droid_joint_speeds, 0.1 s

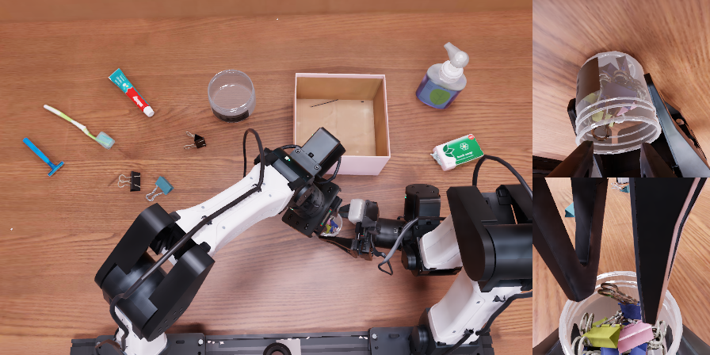R joints 1 110 13 46 -67 -47, 229 -93 32, 24 92 -30, 97 -25 -1, 50. L joints -45 110 75 -41 25 -101, 228 -84 75, -15 -45 -88, 81 -57 15, 29. Camera 25 32 908, 33 0 -94, -3 -100 -1

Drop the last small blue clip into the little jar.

[0.00, 0.00, 0.00, 0.00, 0.00, 0.00, 0.51, 0.47, -0.46, -0.24, -0.45, 0.01, 0.63, 0.69]
